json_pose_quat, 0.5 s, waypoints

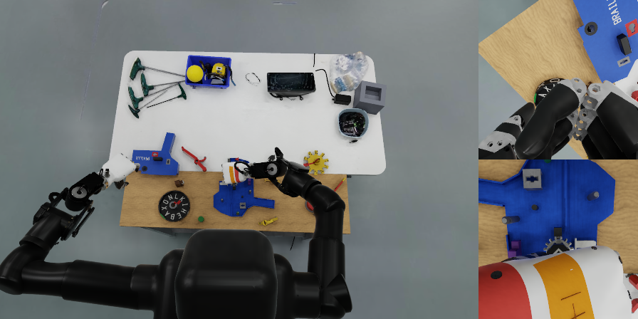R 371 3 63, -17 -1 -99, -5 100 0, 28, tips -40 127 184, -43 176 202, -46 125 145, -65 132 133, -87 137 128. L 340 373 187, -10 -18 -98, 87 -50 0, 47, tips 35 98 196, 38 178 208, 41 119 149, 61 124 139, 84 127 136. Camera 79 -25 1306, 29 1 -96, 4 -100 0
{"right": {"position": [0.371, 0.003, 0.063], "rotation": [0.086, 0.024, -0.996, 0.002], "gripper": 0.028, "thumb": [-0.040, 0.127, 0.184], "index": [-0.043, 0.176, 0.202], "middle": [-0.046, 0.125, 0.145], "ring": [-0.065, 0.132, 0.133], "little": [-0.087, 0.137, 0.128]}, "left": {"position": [0.340, 0.373, 0.187], "rotation": [0.054, 0.861, 0.499, -0.088], "gripper": 0.047, "thumb": [0.035, 0.098, 0.196], "index": [0.038, 0.178, 0.208], "middle": [0.041, 0.119, 0.149], "ring": [0.061, 0.124, 0.139], "little": [0.084, 0.127, 0.136]}}

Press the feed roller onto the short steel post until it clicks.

{"right": {"position": [0.370, 0.002, 0.050], "rotation": [0.088, 0.023, -0.996, 0.002], "gripper": 0.000}, "left": {"rotation": [0.055, 0.860, 0.499, -0.088], "gripper": 0.053}}
